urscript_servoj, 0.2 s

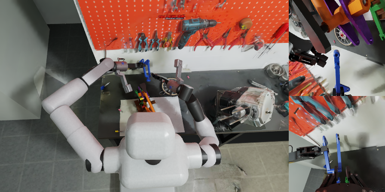R joints 22 26 -16 -118 105 41 -51, 511 -58 247, 72 57 -41, 19 -72 -67, 19. L joints -105 39 114 -80 23 -31 -3, 568 10 267, 39 -77 -51, 23 62 -75, 10. Camera -117 42 1152, 47 -3 -88, -5 -100 1
servoj([0.3806, 0.4535, -0.2715, -2.0603, 1.8358, 0.7139, -0.8926]) # right
rq_move(186) # right
servoj([-1.8358, 0.6780, 1.9875, -1.3955, 0.4094, -0.5497, -0.0525]) # left
rq_move(219) # left

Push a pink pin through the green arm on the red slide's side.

servoj([0.2933, 0.3901, -0.2716, -2.1027, 1.7518, 0.5711, -0.9185]) # right
servoj([-1.7744, 0.6882, 1.9905, -1.3504, 0.3290, -0.5797, -0.0170]) # left
rq_move(255) # left
